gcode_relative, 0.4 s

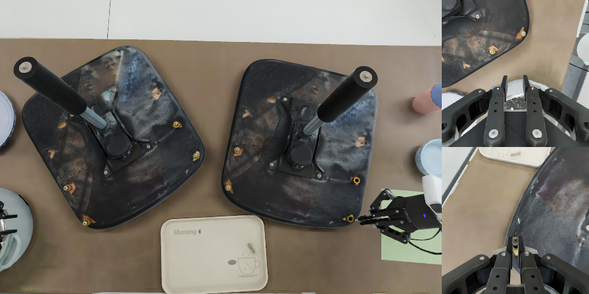R 380 -367 133, -22 58 -78, 94 33 -2, 9. L 377 439 273, 0 -1 -100, -100 -7 0, 26. Camera 450 15 874, 15 -1 -99, 1 -100 1

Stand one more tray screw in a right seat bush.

T1 G91 G1 X-0.9 Y0.3 Z-10.1 A0.0 B0.0 C0.0 S0.3
T2 G91 G1 X0.0 Y0.0 Z0.0 A0.0 B0.0 C0.0 S25.8
